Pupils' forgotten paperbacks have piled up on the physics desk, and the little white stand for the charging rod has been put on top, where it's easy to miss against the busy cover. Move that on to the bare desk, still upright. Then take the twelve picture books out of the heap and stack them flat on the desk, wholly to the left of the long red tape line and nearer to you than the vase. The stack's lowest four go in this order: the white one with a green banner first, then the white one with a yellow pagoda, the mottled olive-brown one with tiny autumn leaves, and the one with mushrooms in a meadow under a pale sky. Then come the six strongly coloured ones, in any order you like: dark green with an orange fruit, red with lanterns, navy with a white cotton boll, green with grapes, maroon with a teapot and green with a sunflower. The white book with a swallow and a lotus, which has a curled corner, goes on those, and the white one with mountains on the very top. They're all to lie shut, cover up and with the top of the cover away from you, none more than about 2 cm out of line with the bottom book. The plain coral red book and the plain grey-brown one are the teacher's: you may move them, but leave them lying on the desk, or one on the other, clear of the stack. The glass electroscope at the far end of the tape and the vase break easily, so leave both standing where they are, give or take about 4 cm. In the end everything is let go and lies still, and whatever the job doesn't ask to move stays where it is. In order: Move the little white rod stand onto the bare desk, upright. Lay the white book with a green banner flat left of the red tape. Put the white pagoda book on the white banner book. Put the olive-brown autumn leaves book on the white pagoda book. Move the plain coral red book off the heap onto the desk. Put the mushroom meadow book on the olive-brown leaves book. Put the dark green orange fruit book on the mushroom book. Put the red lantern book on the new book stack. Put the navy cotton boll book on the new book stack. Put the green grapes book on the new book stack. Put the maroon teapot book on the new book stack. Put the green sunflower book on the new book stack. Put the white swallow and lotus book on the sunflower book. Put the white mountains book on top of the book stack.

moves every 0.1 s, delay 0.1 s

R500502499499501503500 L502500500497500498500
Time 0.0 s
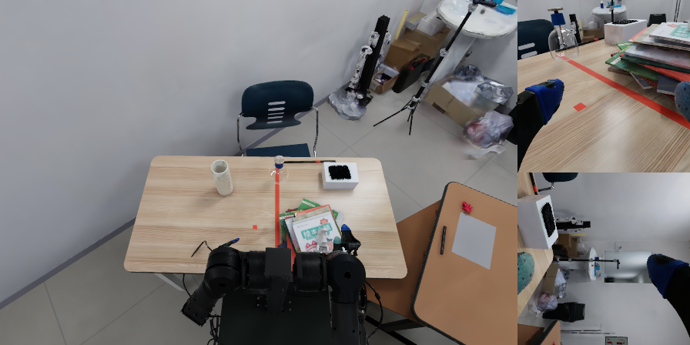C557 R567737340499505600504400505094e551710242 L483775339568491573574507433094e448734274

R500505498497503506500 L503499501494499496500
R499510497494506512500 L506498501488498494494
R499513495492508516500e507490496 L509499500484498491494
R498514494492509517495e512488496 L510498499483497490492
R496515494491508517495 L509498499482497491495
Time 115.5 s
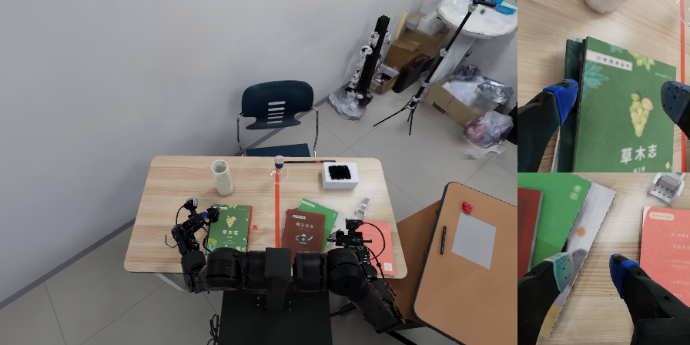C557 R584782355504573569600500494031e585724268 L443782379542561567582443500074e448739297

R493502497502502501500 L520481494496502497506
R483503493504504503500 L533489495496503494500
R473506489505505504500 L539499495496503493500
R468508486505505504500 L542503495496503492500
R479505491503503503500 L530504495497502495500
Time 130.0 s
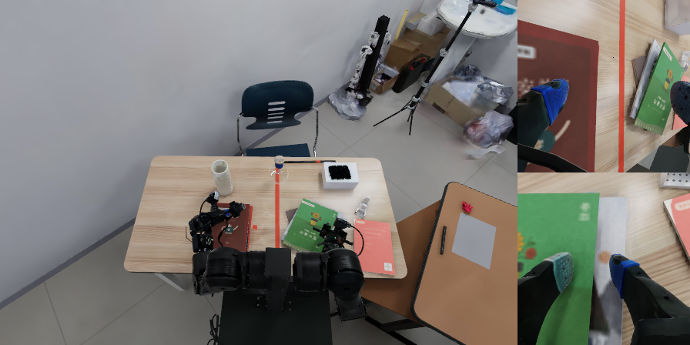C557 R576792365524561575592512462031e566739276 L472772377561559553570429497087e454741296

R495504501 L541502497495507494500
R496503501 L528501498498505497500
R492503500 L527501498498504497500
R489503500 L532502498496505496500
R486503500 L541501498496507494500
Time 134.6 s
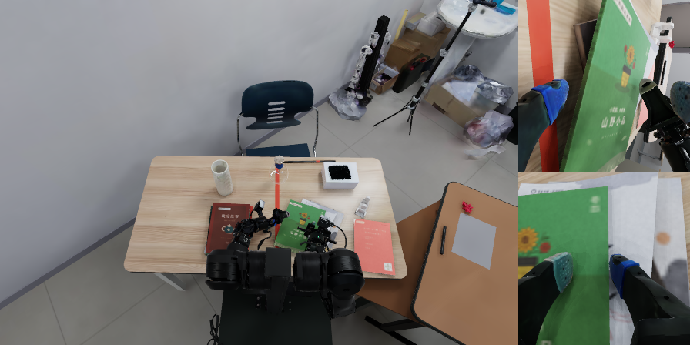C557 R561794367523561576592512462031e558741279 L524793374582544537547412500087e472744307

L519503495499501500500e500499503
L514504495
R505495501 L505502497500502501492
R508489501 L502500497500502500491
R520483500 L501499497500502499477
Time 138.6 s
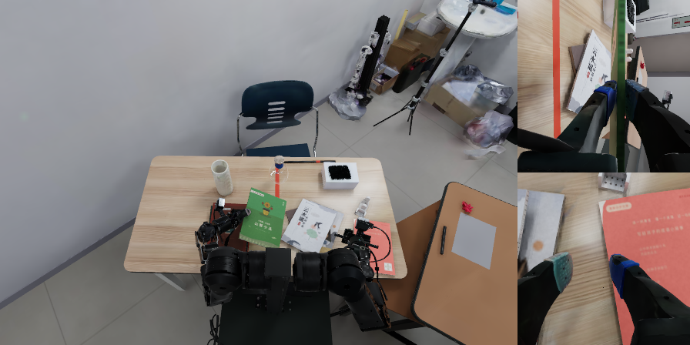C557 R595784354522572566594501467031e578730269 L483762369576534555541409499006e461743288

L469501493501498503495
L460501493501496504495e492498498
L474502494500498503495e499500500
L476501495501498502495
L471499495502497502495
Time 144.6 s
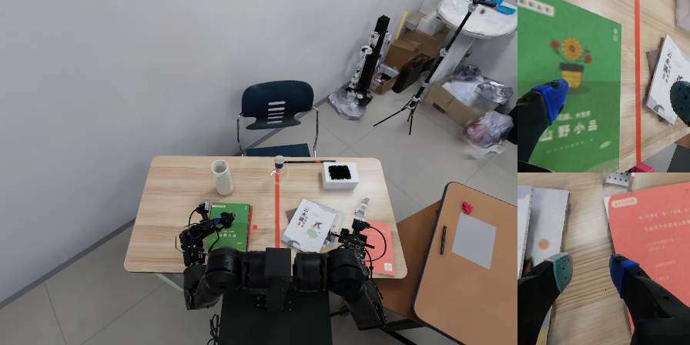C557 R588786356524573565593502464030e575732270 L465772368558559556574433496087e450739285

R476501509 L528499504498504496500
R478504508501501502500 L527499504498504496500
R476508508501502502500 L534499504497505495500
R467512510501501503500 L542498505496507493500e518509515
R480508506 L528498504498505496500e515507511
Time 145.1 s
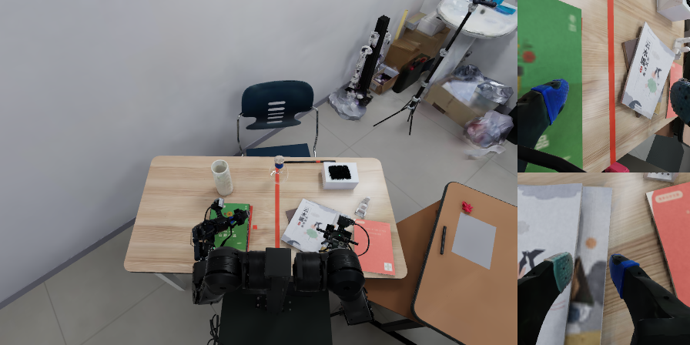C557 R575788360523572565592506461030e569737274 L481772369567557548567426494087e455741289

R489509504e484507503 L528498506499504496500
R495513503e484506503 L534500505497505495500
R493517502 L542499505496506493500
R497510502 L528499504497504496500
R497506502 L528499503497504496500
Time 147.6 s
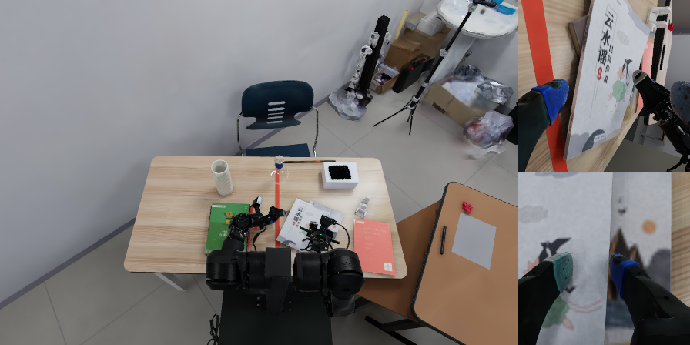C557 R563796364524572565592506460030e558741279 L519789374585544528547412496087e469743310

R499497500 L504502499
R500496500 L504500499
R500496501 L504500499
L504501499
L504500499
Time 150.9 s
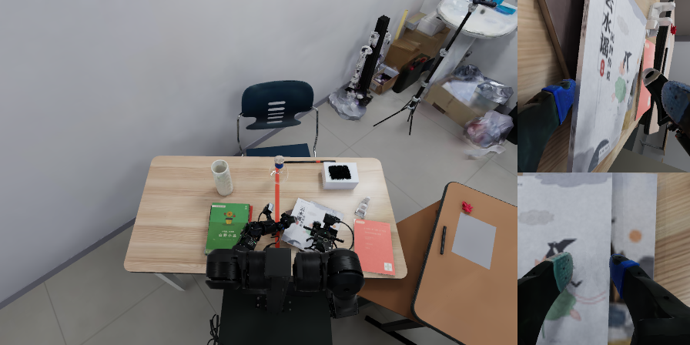C557 R569790364523572565592505462030e562740277 L532791369584543533546411498065e473744305

R535484498e511495494 L496499499500500500489
R537491496500502499500 L495499501500500500481
R538497495 L496498501500500499483
R539502494499501498500 L496498500500500499490
R540505492499501497500 L497497500500500498481
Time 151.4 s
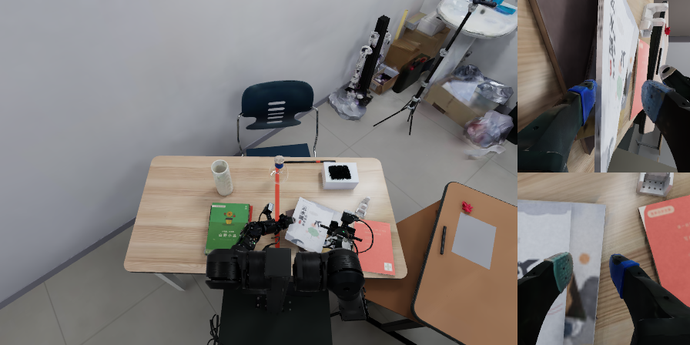C557 R584786363523572566592505462030e568738275 L531790369585542532545411498038e471744305

R540505492499501498500 L497497500500500498482
R534506492498502498500 L496498500500499499489
R525503495 L495495501500499499486
R515503497 L495493501500499499487
R509501499 L495481501500499499486
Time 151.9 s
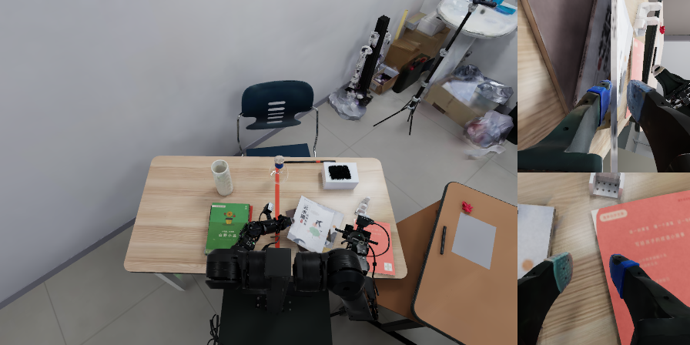C557 R599788359526572564592500462030e573735275 L531787368586540532543410498007e470744304

R505501499 L496470501500499499494
R502500500 L497461501
R502500500 L498459501
R502500500 L498467500
L488470499502499500496
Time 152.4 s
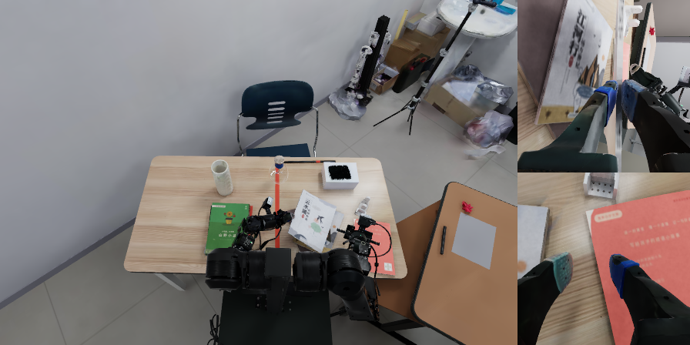C557 R600788359526573564592500461030e574735275 L531771368586540532542409499005e468744300

L478472497502498501496
L481481498502498500496e496500488
L476490496502497501496e497500484
L469493493502495501496
L463492492503494501496
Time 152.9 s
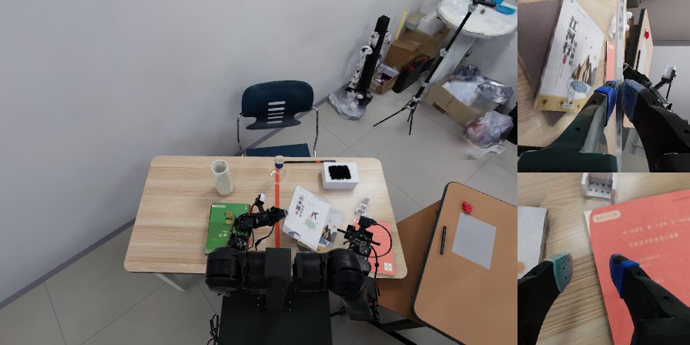C557 R600788359527572564592500461030e574735275 L520763367584540537544410498005e464744295

L474498494501497502496
L475498494501497502496
L469494494503496501496e500498483
L460493493504495502496e501497480
L474497495501496501496
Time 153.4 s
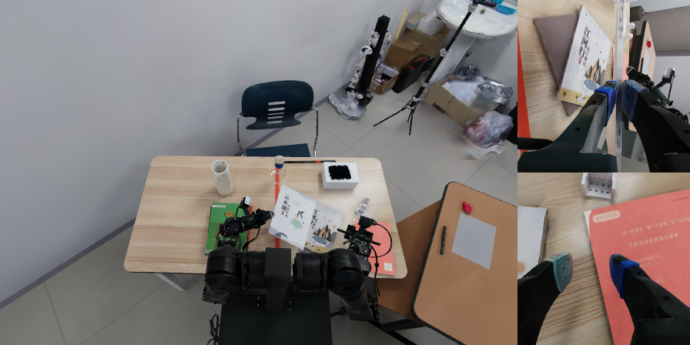C557 R600788359527572564592500461030e574735275 L504761365579541544548412497005e460743287

L477495494501496501496
L470493493503496501496
L461494493503495503496e500497486
L474497495501497502496e508500493
L476495496502496501496
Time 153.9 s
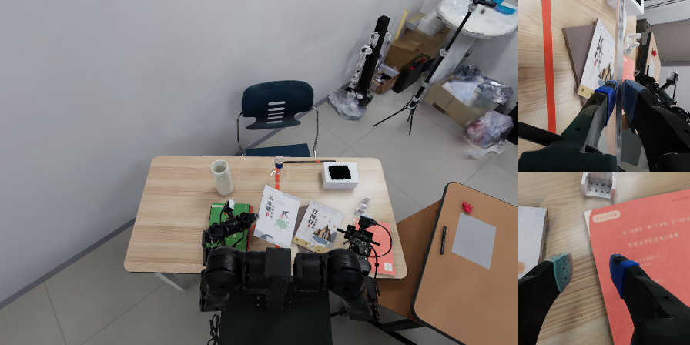C557 R600788359527572564592500461030e574735275 L492759362576543550550414498005e459741282

L471492494504496500496
L462492493503494502496
L474496495501496502496
L475496495502497502496e500499497
L469493493503497502496e499499497
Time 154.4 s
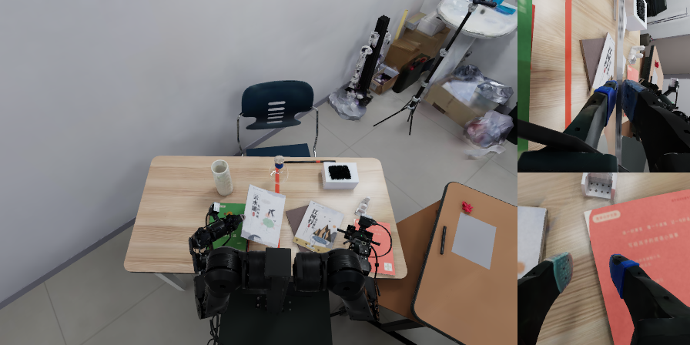C557 R600788359527572564592500461030e574735275 L479756360572542555552415497005e458740278

L460492495504493502496
L475495496502496501496
L475496495502497502496
L473495495502497502496
L470495496502496502496
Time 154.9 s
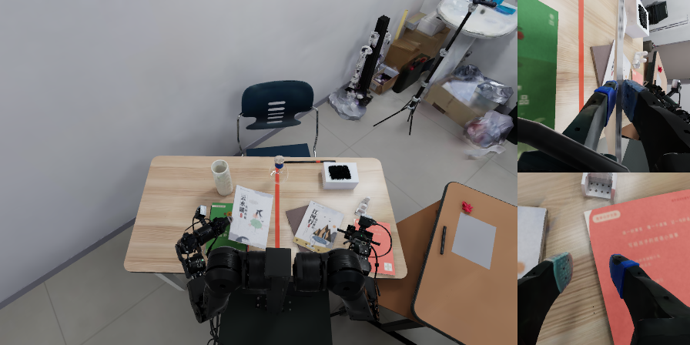C557 R600788359527572564592500461030e574735275 L464754358566542562555416497005e457739277

L476495497502497502496
L485494500503497501496
L488496501503498502496
L488498500502498503496
L487499500502498504496
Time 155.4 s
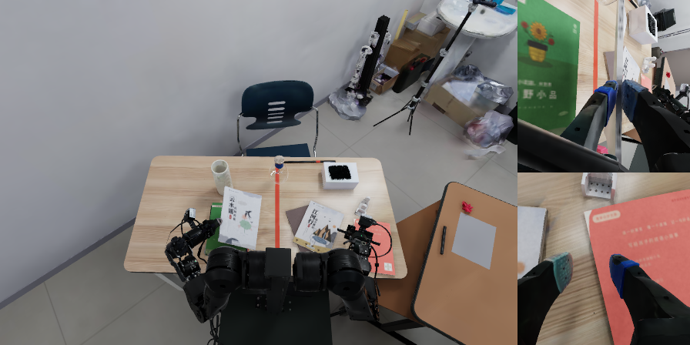C557 R600788359527572564592500461030e574735275 L457754356563544565558419498005e456739278

L488499500502499505496
L490499500501499504496e490494495
L490499500501499504496e489493493
L493499499501500503496
L495501500500500503496
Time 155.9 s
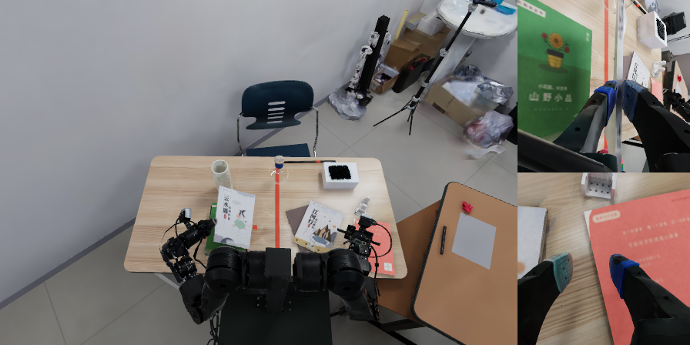C557 R600788359527572564592500461030e574735275 L452754356559547566564423497005e454738277

L494501501501499505496
L495500501501500504496
L498499501
L499498501
L499498501
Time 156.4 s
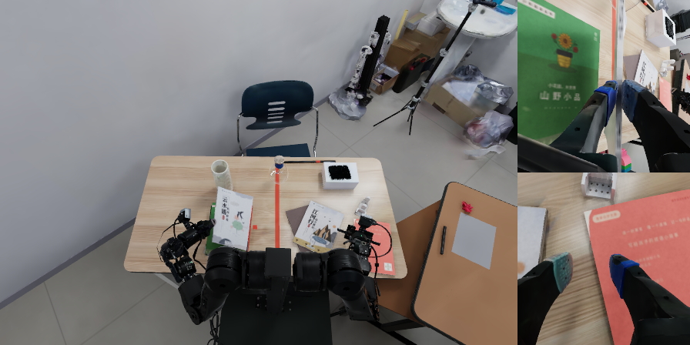C557 R600788359527572564592500461030e574735275 L451755356557549566567426497005e453738277

L499498501
L499498501
L499497501
L499497501
L499498501
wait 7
L500503499500500500504
L500507499499500500500
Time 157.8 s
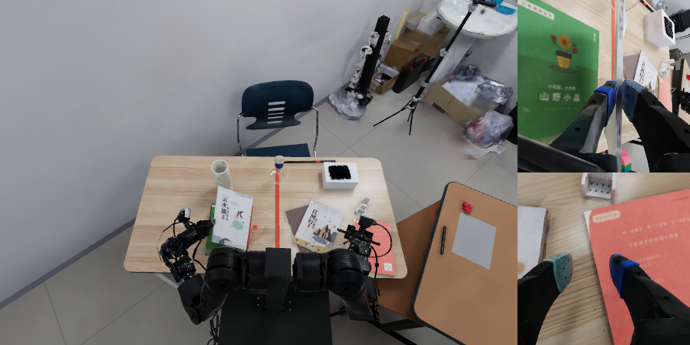C557 R600788359527572564592500461030e574735275 L451754356557549566567426497005e453738277

L500514498497501500500
L500519497496503500500
L495522498497502500500e491496500
L490522499e489495501
L485523499
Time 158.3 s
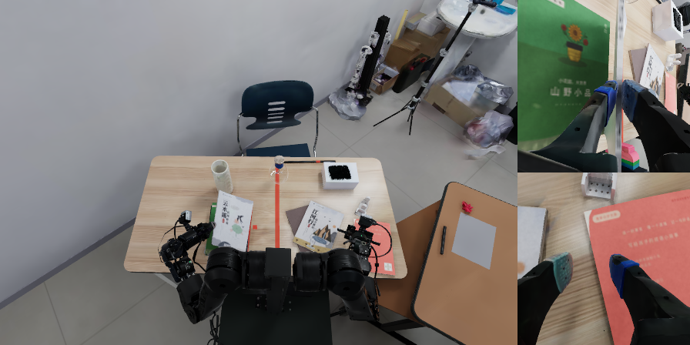C557 R600788359527572564592500461030e574735275 L449762356559550564567425497005e451737278

L483527498
L484530498497501502500
L487531499497502503500
L490532498497502507504
L493533497497502510500
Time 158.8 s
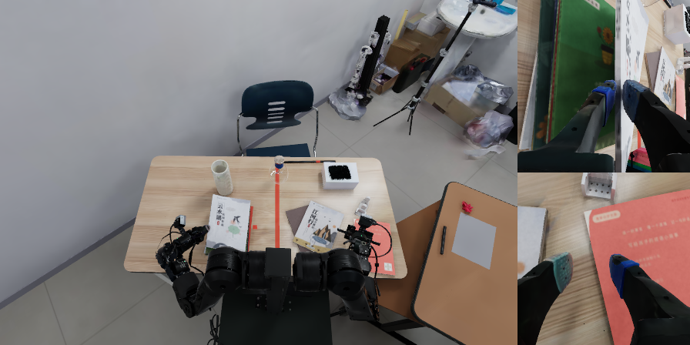C557 R600788359527572564592500461030e574735275 L441774357556551565569428498009e449737281

L497530497498502512505
L500528497498501513500
L503521497498501511514e502499495
L506515497498502507500e498497492
L506507496498502504517
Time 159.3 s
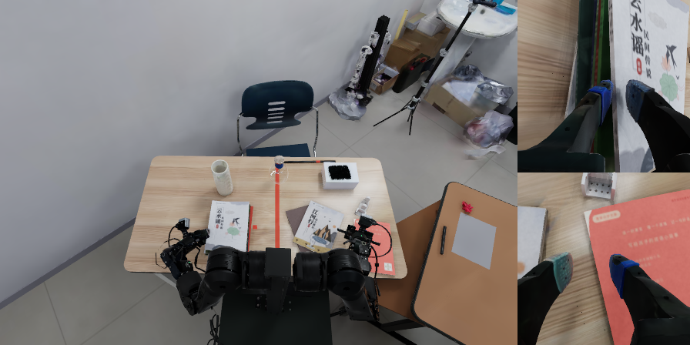C557 R600788359527572564592500461030e574735275 L439784357546560565581441498017e450738282

L505502496498501502509
R496501506502499503500 L507498497499501501522
R492503512504498507500 L507497496499501500518e494493490
R487506523507497512500 L504494496499501500527e490491489
R482508530508496516500 L499492494497502502518
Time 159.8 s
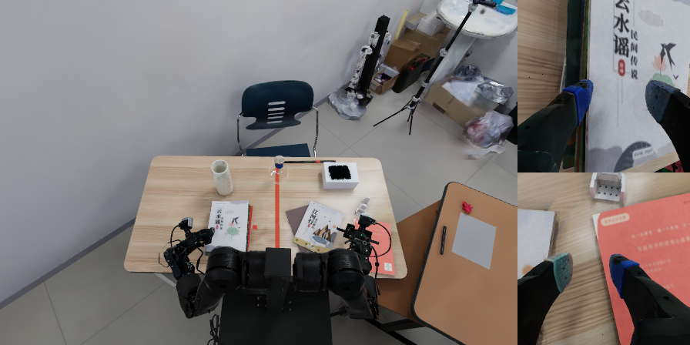C557 R598789363519571568593511464030e574736278 L442782357546561565581442497053e448736279

R488505520505498510500 L498494497498501502510
R487510517504499509500 L500485497499501501516
R481516520506498512500 L500474497498501500515
R481522516504498509500 L512472501498501499515
R487524508501499504500 L524479505497501498507
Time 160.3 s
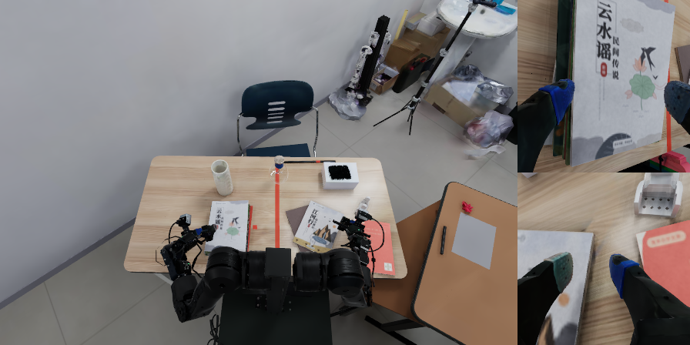C557 R591795374503565576590531469030e572739286 L442772358546562564581442498080e446734276

R492517502 L521491502498501498500
R493508501 L526499503498501496500
R494502501500499499500 L532503506496500495500
R492503502 L540501509497501494500
R494502501500499499500 L526499507499501496500
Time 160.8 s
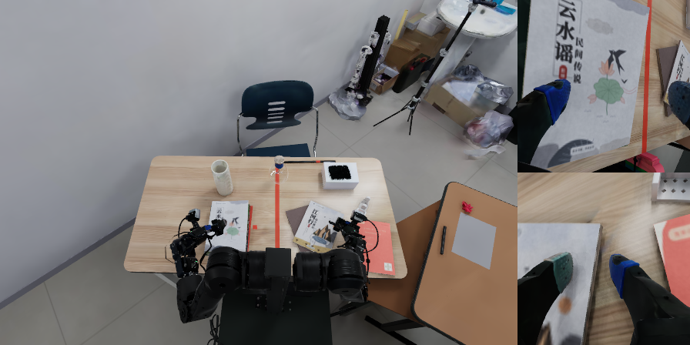C557 R588800374502565576590532470030e570740289 L456769360550562561577436502083e449735276

R492501501499499497500 L526499507499501496500e517511507
R488500501499499496500 L532501509498500495500e520512509
R482500502499497497500 L541498512498500493500
R488501500499498498500 L527499507499500496500
R488501500499498498500 L526498508500501496500
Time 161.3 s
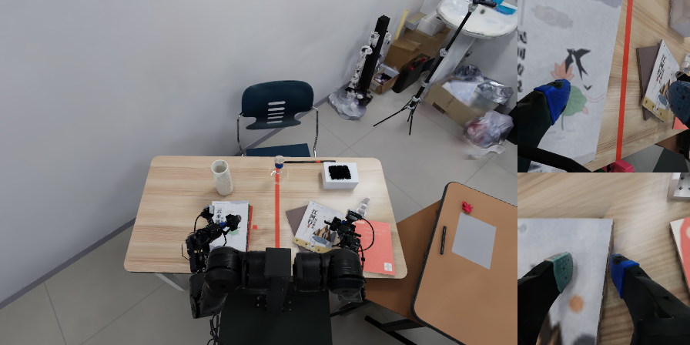C557 R584800375505566575592527470030e568741289 L470769363555559559572430504083e455739279

R485502499498498497500 L531500509498500495500
R481502500498497497500 L540498511498500494500
R485502499499498498500 L527497508499500496500
R486502499498498498500 L527497509499501495505
R485502499498498497500 L531499510498500495505
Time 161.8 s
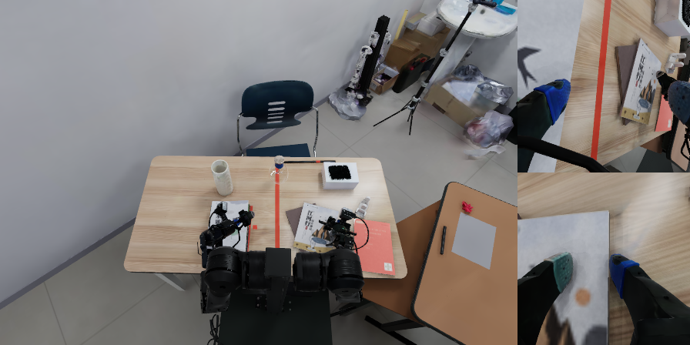C557 R580800375508568573593521470030e566741289 L482769366558558558566426507085e461742282

R481501500498497497500 L540498512498500494500
R485501499499497499500 L527499508499500496500
R486501499499498499500 L527498508499500495500e504502508
R485502499498498497500 L531499509498500495500e504502510
R480502499498497497500 L539499509498502495500
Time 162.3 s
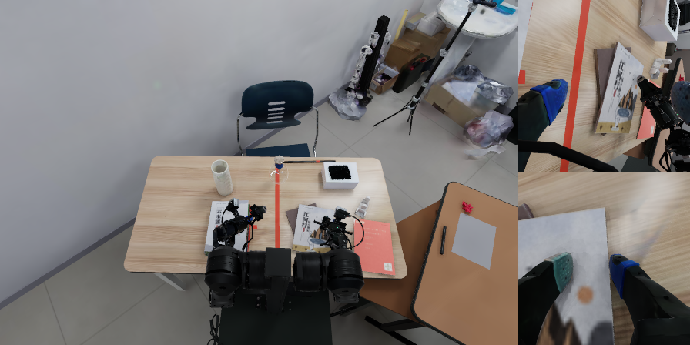C557 R575800376510569572595515472030e564742289 L498769370563554556560420511088e466744286

R485501500498497499500 L524498508499500497500
R485501500 L527500508499500495500
R483500501500497499500 L532504510498500495500e505502514
R480500501500496499500 L533504509498501495500e501501515
R478500501500496500500 L522513507499502498500
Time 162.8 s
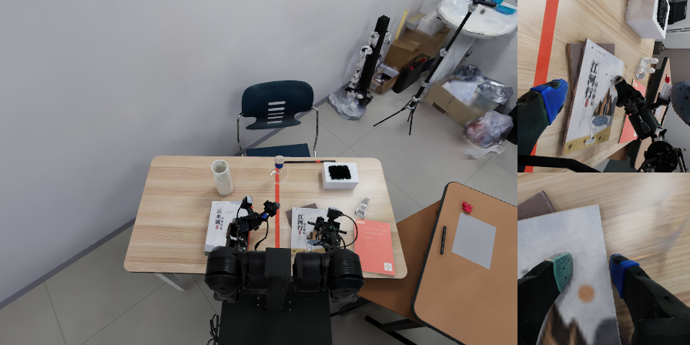C557 R569801376510569571596513475030e562742289 L511770374566551555553416513088e470745291

R477500501500497500500 L511526507
R476500501500496500500 L507532504
R479500501500496501500 L507527502e495500509
R484500500 L505522502e492499509
R489500500 L502515501
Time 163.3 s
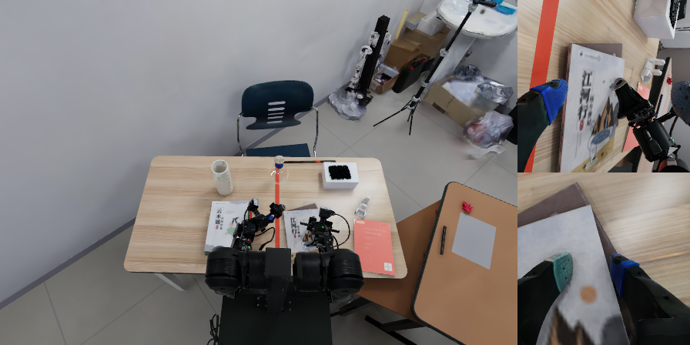C557 R561801376507569572597512479030e560743289 L516782376567550555552416515088e470745295

R491500500 L500512501
R494500500 L501511501
R494499500 L502511501
R494499500 L503509501
R494499500e506499501 L504507501
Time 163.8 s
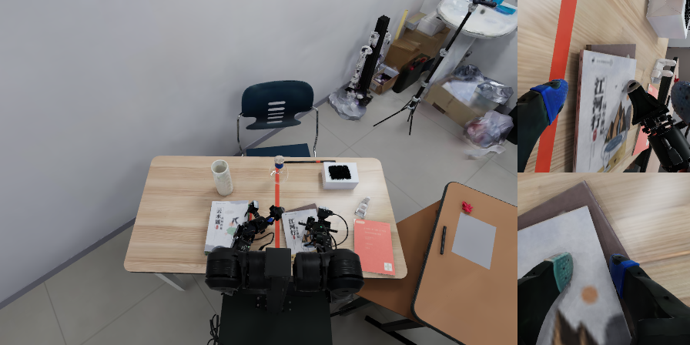C557 R559800376507569572597512479030e559743289 L515788376566551555553416515088e469745297

R495500500499498500500e506499501 L505506500e497499506
R497499501 L505504500e497499505
R500497501 L502504500
R501495501 L499504501
R501495501 L500502500
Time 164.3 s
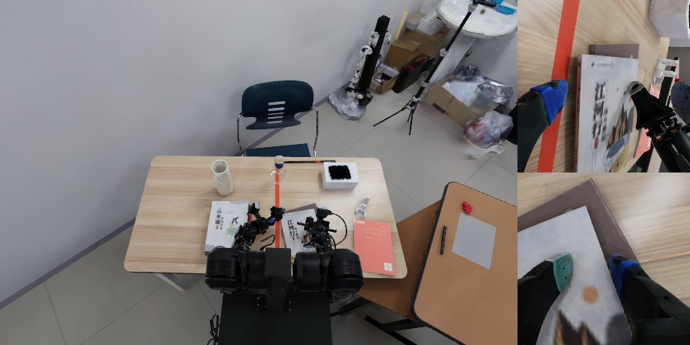C557 R558800377506570572597512481030e560743289 L516791377567551554552416515088e468745299

R501498500
hold
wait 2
L503502496500499499500
L504503492500497498500
L507507483499493497500
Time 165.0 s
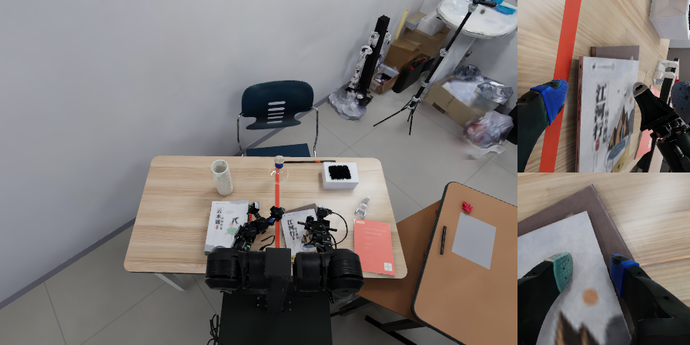C557 R558799377505570572597512481030e561743289 L516791377566550556552416515088e469745297

L512509475498491495500
R498501500 L516510475497492495500
R498502500 L516509480498493495500
R498503500 L519504491499496497500e507500496
R498502500 L521503499e505500506
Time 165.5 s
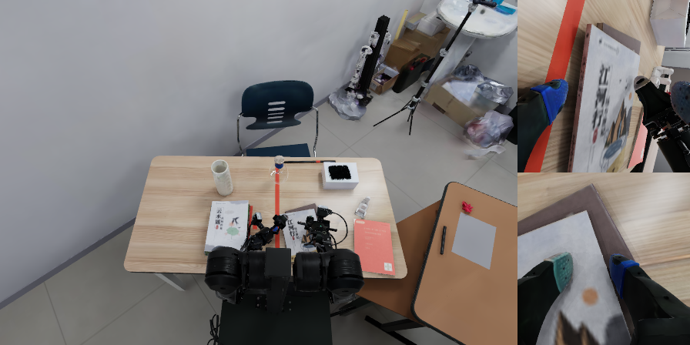C557 R558799377505570572597512481030e561743289 L521794369561547564544413522088e473745291

R498501501 L520499505
R497500501 L517496508
R498500501 L516493506
R498499501 L515490505
R507490501 L511490504501500497484
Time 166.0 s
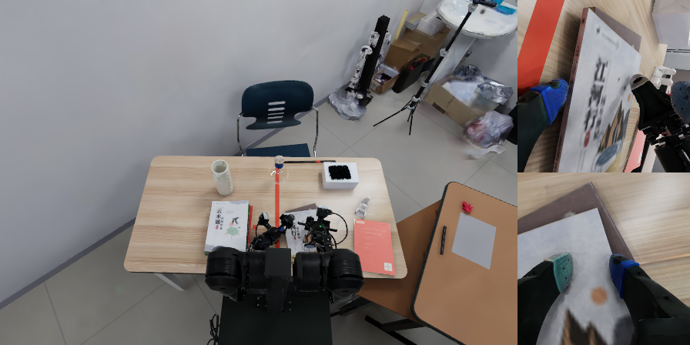C557 R559800376506570571597512481030e561742289 L526794370560549563545414524088e475745293

R516482501 L508489503502500496484e497500504
R527478500 L506490502502500496473e494500503
R532479499 L502493501502501498482
R532482497500501499500 L499495501502501499490
R532487490499501496500 L500494501502501498481
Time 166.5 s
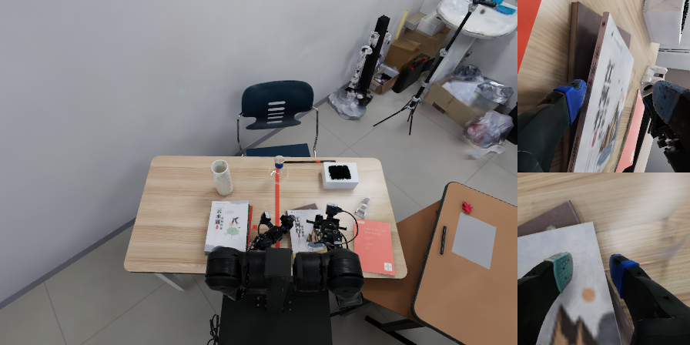C557 R570791375506570571598511481030e568740285 L529791371562546564542412522057e474745294

R530491483498500494500 L500494500501500498482
R528495480497500494500 L500496499501500498489
R522496483498500495500 L500496498501500498481
R517497486498500495500 L499497497500500498482
R509499491 L498496497500500498476
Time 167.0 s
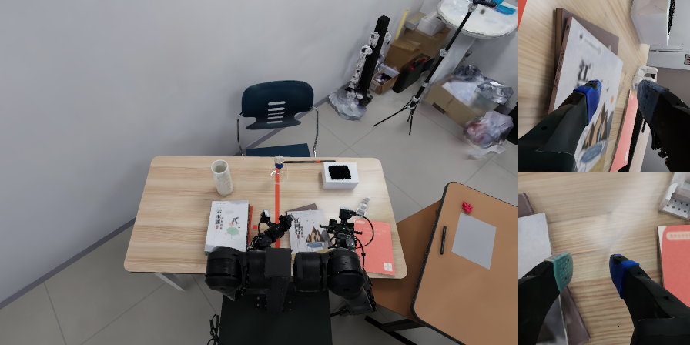C557 R582789367512572569598502481030e574737280 L529788372563542565539410520027e474745293

R504499497 L498494498501500498485
L498482498501500498486
L499472498500500499494
L499464499
L499462498
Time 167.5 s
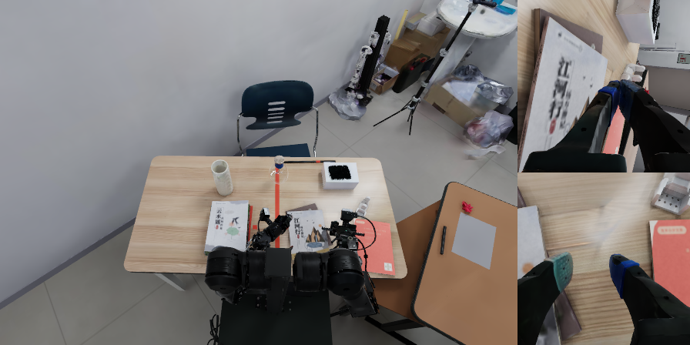C557 R583788366513572568598500481030e575736278 L529778371565540565537409519000e472745291

L499469498
L493471499
L485471499501501501500
L487479500
L479490500502502501500
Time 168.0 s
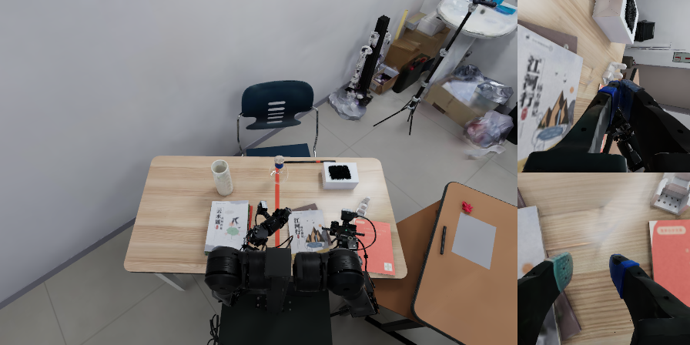C557 R583788366513572568598500481030e575736278 L525762372565538566537409516000e468744289

L469498498501503501500
L460497501503502503500e488497490
L460498499503503503500e492497489
L461498500503502502500
L460499499503502502500
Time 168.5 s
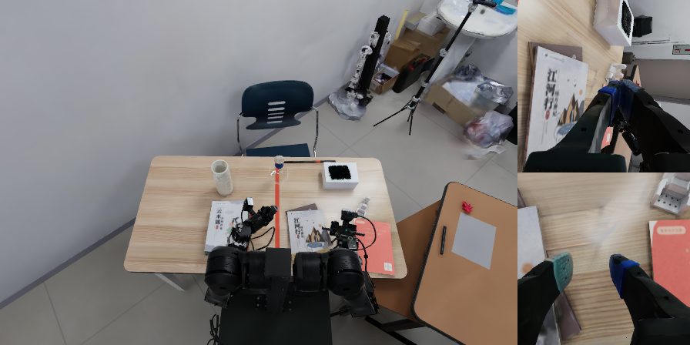C557 R583788366513572568598500481030e575736278 L511760372568537563539409511000e463743287

L473501499
L473502499501501503500e502500496
L469500498501503502500e503500497
L460498502502500501500
L475500500
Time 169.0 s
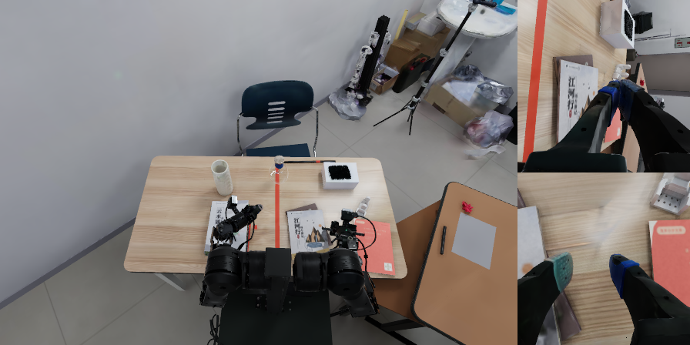C557 R583788366513572568598500481030e575736278 L496759373570535562542409504000e458742286

L473501500501501502500
L469499499502503502500e499500505
L459499501503502503500e499501508
L474497503
L475497502502501500500
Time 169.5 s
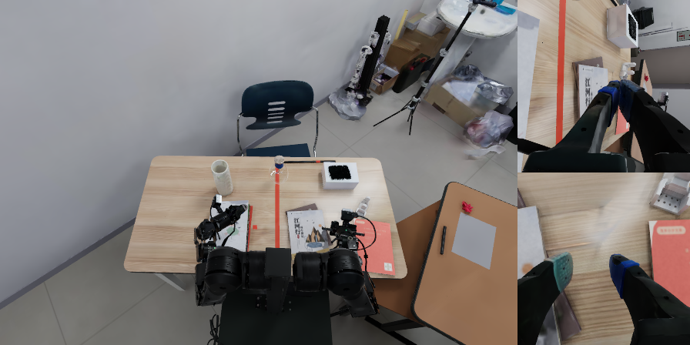C557 R583788366513572568598500481030e575736278 L480758373571535561544410499000e455741288

L469496501502503501500
L458497502502501503500e493499515
L473497502503501502500e503502513
L477497504503500501500
L480498502502501501500
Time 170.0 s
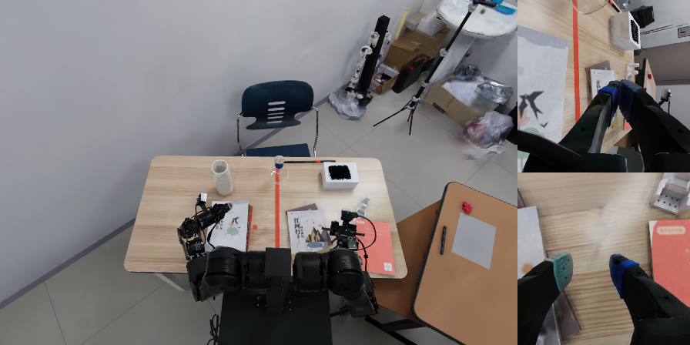C557 R583788366513572568598500481030e575736278 L467757374573534559546412493000e452741293

L475497502502501502500
L479497501502501503500
L483497502
L490498501
L491500501501500503500
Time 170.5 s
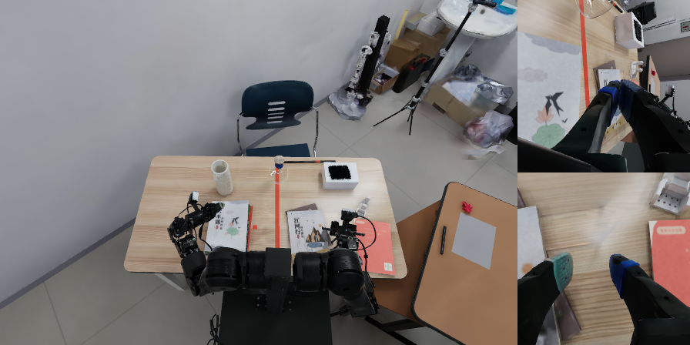C557 R583788366513572568598500481030e575736278 L459756375573535559549413491000e450740296

L492501500501501505500
L491501500500501505500
L491502500500500505500
L491502500500500506500
L493502499500500504500
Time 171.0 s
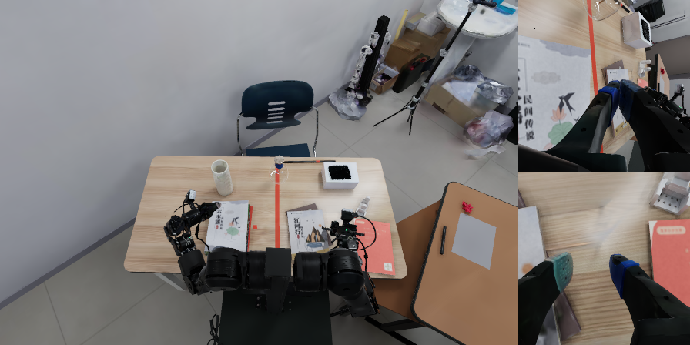C557 R583788366513572568598500481030e575736278 L455756375571539558554417489000e448739297

L495501500500500503500
L496502500500500503500
L497501500
hold
hold
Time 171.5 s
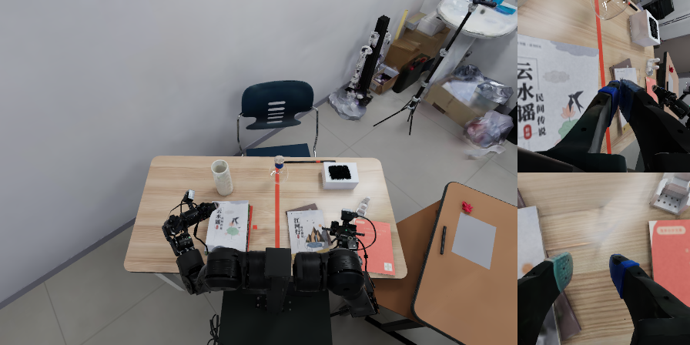C557 R583788366513572568598500481030e575736278 L454757375570542558558419489000e447738297

hold
L509502500499499500514
L520504500498499498508
R497500498 L533505499497499496518
R496501495500499501500 L540510497495499495511
R494501493 L542509497496499494508
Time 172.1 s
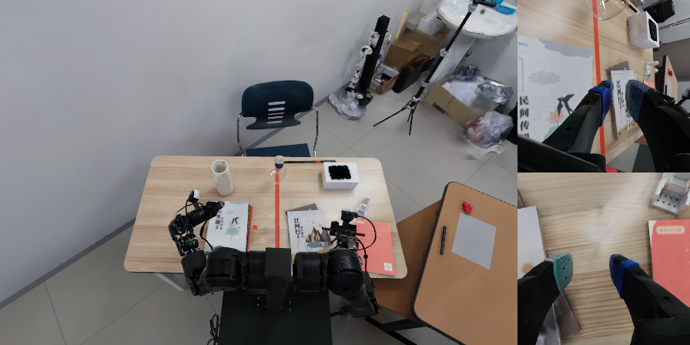C557 R583788365513573568598500481030e575735277 L462758375569543559557418493019e452740296

R496501494 L529507497498499496500
R490501488500498501500 L529507498497499496515
R484502480499496502500 L534507499496498495515
R480505473498495503500 L542508498496499494509
R485503481499497503500 L530506497497499496500
